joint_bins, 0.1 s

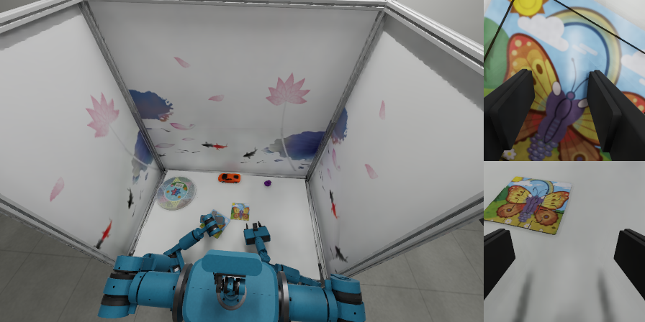R joints 111 -91 14 103 -29 -83 -118, 429 -77 68, 80 20 -57, 24 -97 0, 72. L joints -102 -97 148 -109 11 110 -54, 454 173 18, 35 -1 -94, 0 -100 1, 39. Camera -83 -29 1294, 65 4 -76, 8 -100 1

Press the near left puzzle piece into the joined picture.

128 128 128 128 128 128 128 252 129 127 129 128 129 129 128 141
